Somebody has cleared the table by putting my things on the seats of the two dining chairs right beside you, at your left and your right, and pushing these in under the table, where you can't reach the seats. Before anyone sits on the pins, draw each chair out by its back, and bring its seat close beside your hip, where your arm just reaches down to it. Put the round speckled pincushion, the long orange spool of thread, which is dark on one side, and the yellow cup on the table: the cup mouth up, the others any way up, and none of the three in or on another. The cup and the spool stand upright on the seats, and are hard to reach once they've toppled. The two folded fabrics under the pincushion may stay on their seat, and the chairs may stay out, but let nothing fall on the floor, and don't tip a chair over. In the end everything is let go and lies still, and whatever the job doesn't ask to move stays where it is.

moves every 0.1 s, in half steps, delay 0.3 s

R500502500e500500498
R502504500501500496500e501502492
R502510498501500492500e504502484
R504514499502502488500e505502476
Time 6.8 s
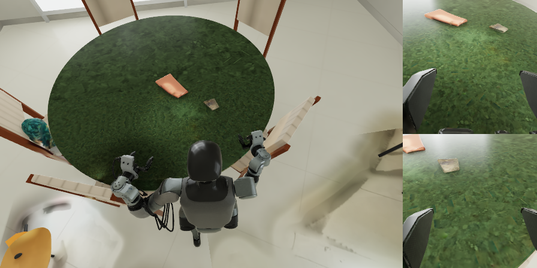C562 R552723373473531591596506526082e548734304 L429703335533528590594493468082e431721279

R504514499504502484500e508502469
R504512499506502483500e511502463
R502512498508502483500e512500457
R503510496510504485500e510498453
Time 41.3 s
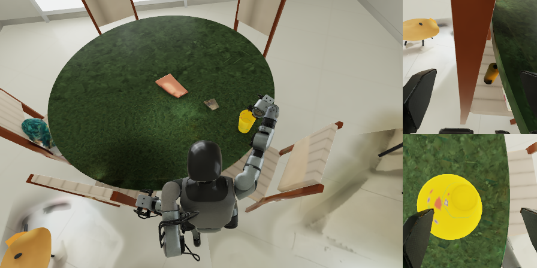C562 R566716394515592537575514436081e556679338 L415743293412542523522492597082e467700246

L452498494499490508500e478520511
L479496493497494504500
L490496497
L492496501
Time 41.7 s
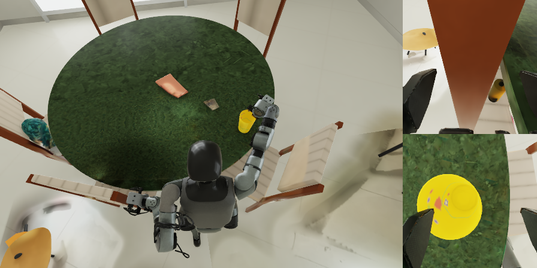C562 R566716394515592537575514436081e556679338 L401747295409536519518494598082e459709249

L494496501
L494496501
L496498499
hold
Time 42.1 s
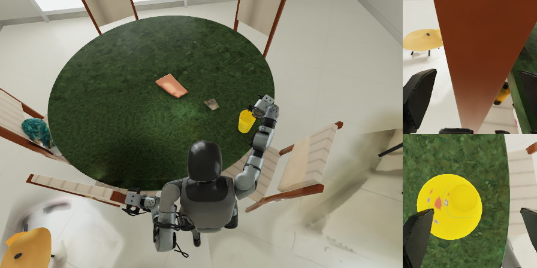C562 R566716394515592537575514436081e556679338 L400747294408536517516495599082e458709249

hold
hold
hold
L500500500500500500460
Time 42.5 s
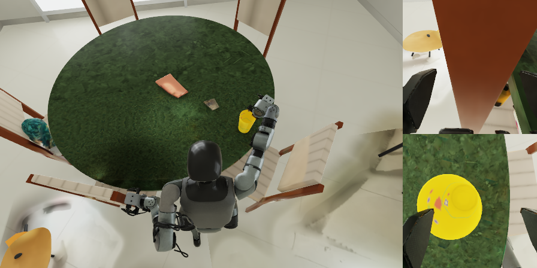C562 R566716394515592537575514436081e556679338 L399747294408535516516495599082e458710249

L500500500500500500460
L500500502502500500460
L500500500502500500460
L500498502502502500460
L500498502502500500460
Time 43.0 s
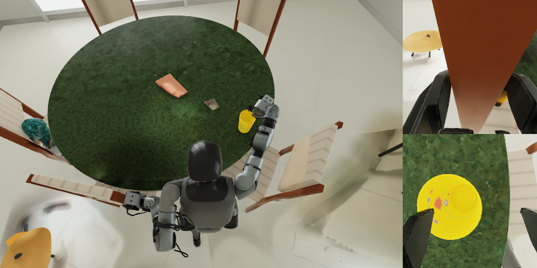C562 R566716394515592537575514436081e556679338 L399747294408535516515495599047e458710249

L500500502502500500460
L491500495500502500490
L482500487500504500490
L475500478500506500490
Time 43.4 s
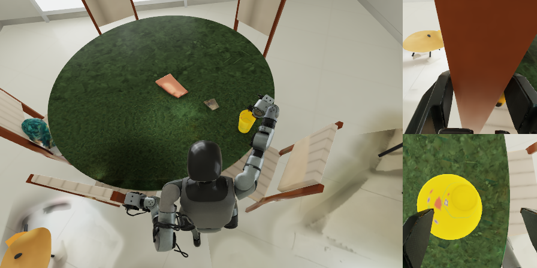C562 R566716394515592537575514436081e556679338 L399747294408535516515496599044e458709249

L469498474
L468498469498502502490
L466498467498502502490
L466496465
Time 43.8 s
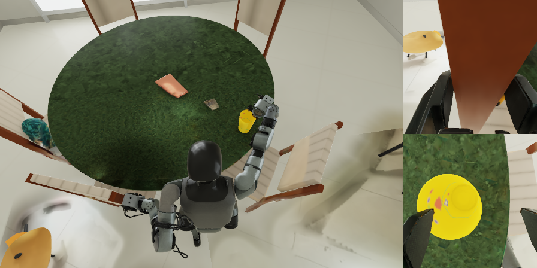C562 R566716394515592537575514436081e556679338 L397747293409536521520494598044e457708249

L467496463498498502490
L469498458498498502490
L472496452498500502490
L473496446496500501490
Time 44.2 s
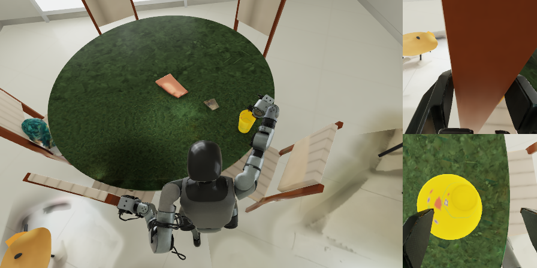C562 R566716394515592537575514436081e556679338 L393747291410535526525493596044e456705248

L473496442496498501490
L472496436494496503490
L471496434494496503490
L471498432494494503490
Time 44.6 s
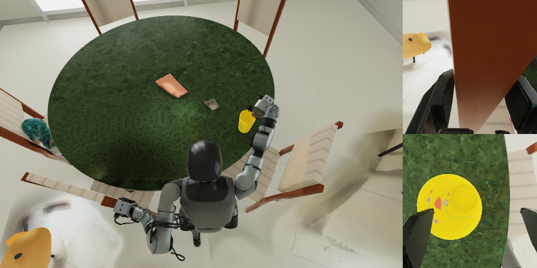C562 R566716394515592537575514436081e556679338 L390747288413535534533491594044e456703248

L473498432494492503490
L481496429494490501490
L486496425492486501490
L490496422492486501490
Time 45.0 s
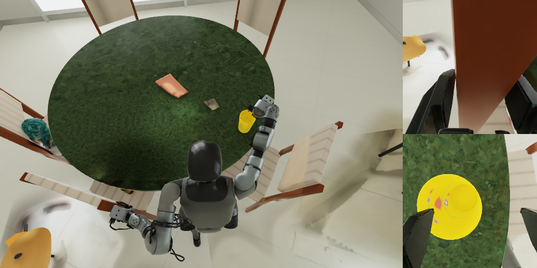C562 R566716394515592537575514436081e556679338 L387747285415534540539491591043e456702247

L493496416492484503490
L494496408492484501490
L496496407492482501490
L497498403490480501490
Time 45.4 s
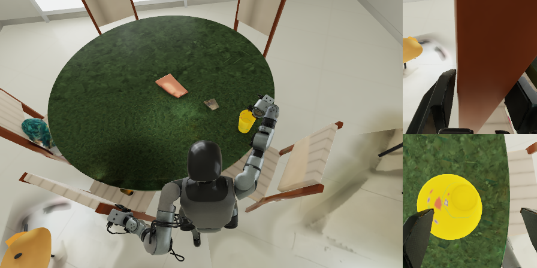C562 R566716394515592537575514436081e556679338 L387747281417533545544490589043e456701247

L495498404490480501490
L499498403490478501490
L503498402490476501490
L507498400490474501490
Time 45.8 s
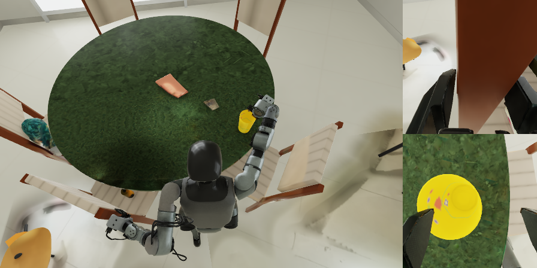C562 R566716394515592537575514436081e556679338 L387747276418533547547490588043e458701247

L508498398490474499490
L510498398490474499490
L510498398490474499490
L512498399490474499490
